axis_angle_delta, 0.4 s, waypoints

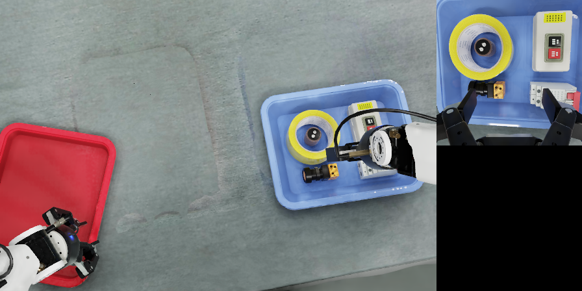R 411 -273 112, 23 9 -97, -3 -99 -10, 82. L 348 273 94, 22 -21 -95, 91 39 13, 41. Camera 191 43 1159, 26 -5 -96, -19 -98 0

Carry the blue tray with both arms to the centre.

right position: 1.5 -7.9 0.1; rotation: 0.63 -0.73 -0.24 9.2; gripper: 8.3
left position: 4.4 -11.5 -0.6; rotation: -0.41 0.18 0.90 30.8; gripper: 4.2
